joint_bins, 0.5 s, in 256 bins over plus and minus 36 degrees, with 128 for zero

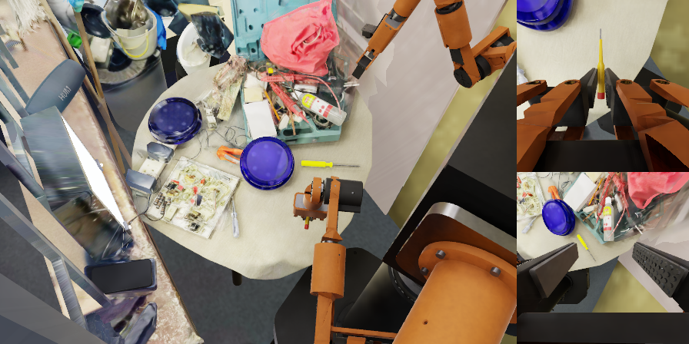R joints 122 -66 -84 -116 29 134 8, 372 -405 344, 23 1 -97, 0 -100 -1, 73. L joints -85 -111 152 -80 14 80 2, 299 -71 103, 12 -26 -96, -89 -45 1, 10. Camera 97 430 1202, 31 -42 -86, -81 -59 0

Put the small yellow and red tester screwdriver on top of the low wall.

127 128 128 127 128 128 128 255 127 129 117 118 136 136 109 18
